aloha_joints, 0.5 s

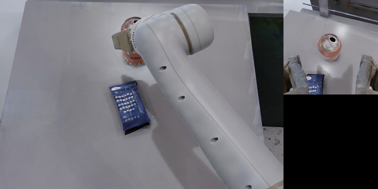R joints 23 25 10 52 -12 62 12, 785 34 144, 62 24 -75, 36 -93 0, 115. Camera 153 -10 926, 52 4 -85, 7 -100 0
[0.409, 0.445, 0.178, 0.903, -0.217, 1.085, 0.202, 0.64]

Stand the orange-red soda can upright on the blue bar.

[0.405, 0.487, 0.172, 0.855, -0.219, 1.033, 0.195, 0.64]
